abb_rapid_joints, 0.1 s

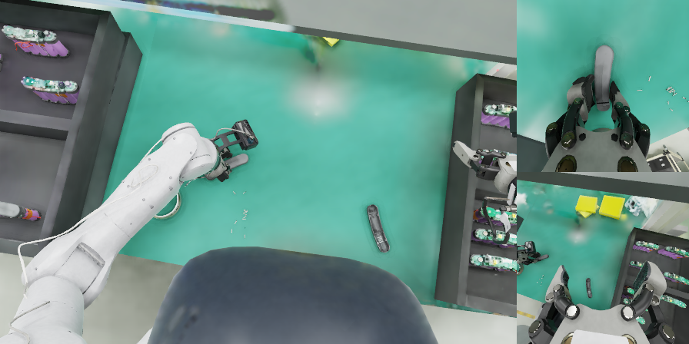R joints -66 16 63 -124 13 13 18, 458 -345 368, 77 22 -59, 25 -97 -4, 121. L joints 59 -68 -49 -77 62 -23 -66, 418 144 16, 16 -21 -96, -80 -60 0, 25. Camera 183 18 1068, 22 3 -98, 16 -99 0
T_ROB_R: MoveAbsJ [-66.2,16.4,63.3,-124.4,12.8,12.5,18.0], vmax, fine, tool0;
T_ROB_R: g_MoveTo 120.6;
T_ROB_L: MoveAbsJ [58.9,-68.4,-49.4,-77.5,61.7,-22.7,-65.6], vmax, fine, tool0;
T_ROB_L: g_MoveTo 24.8;

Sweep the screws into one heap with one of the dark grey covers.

T_ROB_L: MoveAbsJ [59.6,-68.0,-47.4,-79.3,62.3,-25.2,-65.3], vmax, fine, tool0;
T_ROB_L: g_MoveTo 0.0;
